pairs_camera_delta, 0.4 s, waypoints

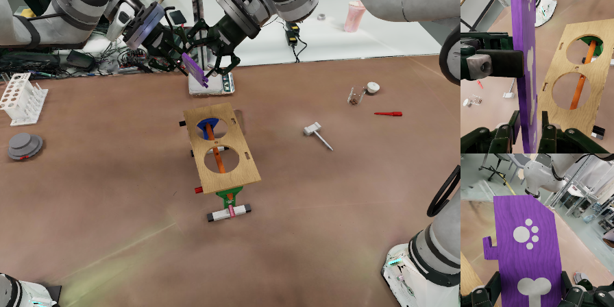R -93 -217 748, -72 70 3, -69 -71 -13, 72. L -118 -239 823, 70 59 41, -66 75 4, 30. Camera 857, 0 -62 -79

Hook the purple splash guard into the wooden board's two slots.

R: position x=+0 y=+0 z=+1 rotation rx=+0.1 ry=-0.3 rz=+0.1 grip=-40 | L: position x=+2 y=-2 z=-1 rotation rx=-0.1 ry=+0.7 rz=+0.4 grip=-1
